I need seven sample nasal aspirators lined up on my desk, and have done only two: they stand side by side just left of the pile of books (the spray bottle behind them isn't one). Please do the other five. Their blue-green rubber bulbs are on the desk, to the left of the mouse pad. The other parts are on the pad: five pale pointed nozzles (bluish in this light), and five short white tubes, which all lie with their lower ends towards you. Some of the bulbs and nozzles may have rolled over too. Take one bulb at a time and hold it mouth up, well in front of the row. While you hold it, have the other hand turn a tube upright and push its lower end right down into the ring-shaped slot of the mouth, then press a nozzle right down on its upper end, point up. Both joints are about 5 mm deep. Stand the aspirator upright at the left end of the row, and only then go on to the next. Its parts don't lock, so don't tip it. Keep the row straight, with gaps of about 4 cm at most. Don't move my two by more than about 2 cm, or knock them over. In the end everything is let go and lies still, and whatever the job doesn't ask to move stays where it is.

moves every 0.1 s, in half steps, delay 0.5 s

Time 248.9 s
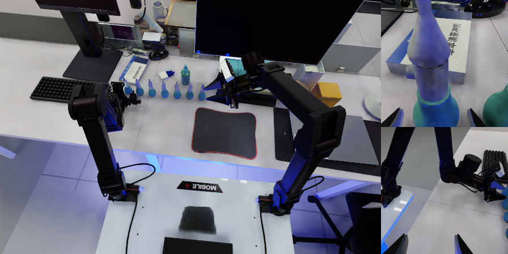C560 R513645362404523483483501598041 L423699413507528596600501492055

R497488497502496506500 L500498475
R497488497502496506500 L500496481
R497488497502496506500 L501496483
R496490499500498506500 L501496485
R496490499500498506500 L501496485
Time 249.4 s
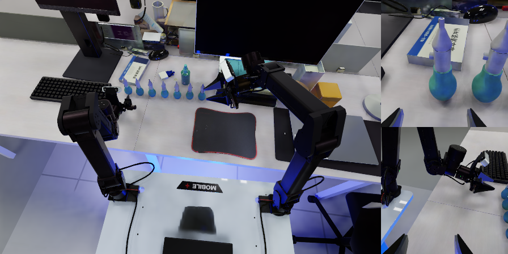C560 R514645362404523483483501598041 L421691400507527596600500493055

R496490499500498506500 L502496487
R497490497502496506500 L503496489
R497490497502496506500 L501498491
R497488497500496506500 L503500495
R497490497500498506500 L503502497
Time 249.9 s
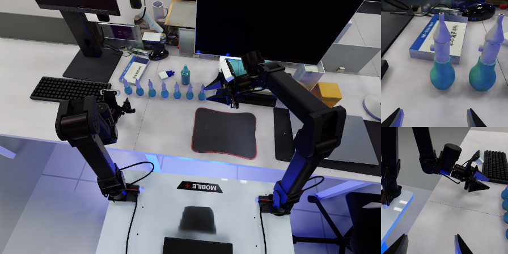C560 R514645362404523483483501598041 L421690395507527596600500493055

R497490497500498506500
R497488497502496506500
R497486497503496508500
R497488497503496508500
R497490499502498506500
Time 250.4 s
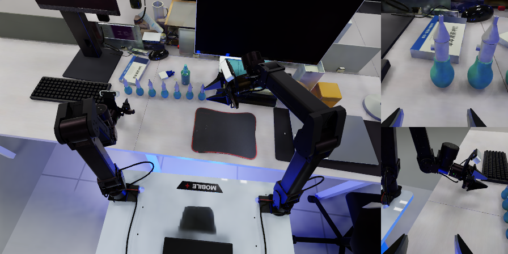C560 R514645362404523483483501598041 L420689393507526596600500493055

R497488497500498506500
R497488497500496506500
R497488497502496506500
R497488497502496506500
R497490497500498506500
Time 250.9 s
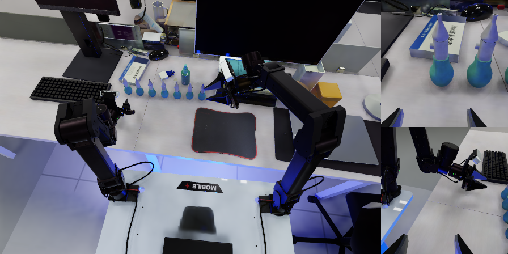C560 R514645362404523483483501598041 L421689393507527596600501492055

R496490499500498506500
R496488499502498506500
R497486497502496506500
R497488497502496506500
R497488497502496506500
